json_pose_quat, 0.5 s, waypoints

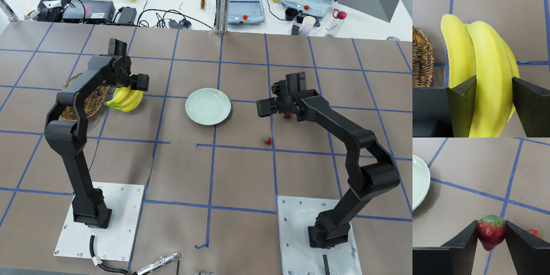R 461 -221 128, 61 20 -77, 31 -95 0, 25. L 508 367 125, 47 11 -88, 2 -99 -11, 29. Camera -101 3 853, 47 3 -88, 8 -100 1
{"right": {"position": [0.461, -0.221, 0.128], "rotation": [0.051, -0.928, -0.149, -0.338], "gripper": 0.025}, "left": {"position": [0.508, 0.367, 0.125], "rotation": [0.055, -0.969, 0.004, -0.242], "gripper": 0.029}}

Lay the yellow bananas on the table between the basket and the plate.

{"right": {"gripper": 0.019}, "left": {"position": [0.460, 0.264, 0.093], "rotation": [0.028, -0.963, 0.109, -0.246], "gripper": 0.018}}
